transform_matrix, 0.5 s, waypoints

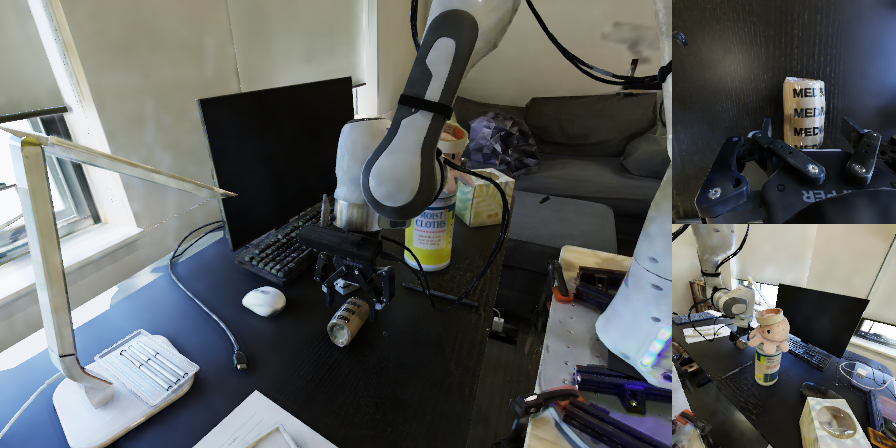R 444 149 33, -1 21 -98, 100 4 0, 88. Camera 161 606 483, 50 -74 -44, -84 -54 -5
matrix: -0.038 0.999 -0.007 0.444 0.976 0.038 0.212 0.149 0.212 0.001 -0.977 0.033; gripper: 0.088

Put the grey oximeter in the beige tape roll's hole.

matrix: 0.154 0.988 -0.031 0.473 0.988 -0.155 -0.022 0.103 -0.027 -0.028 -0.999 0.088
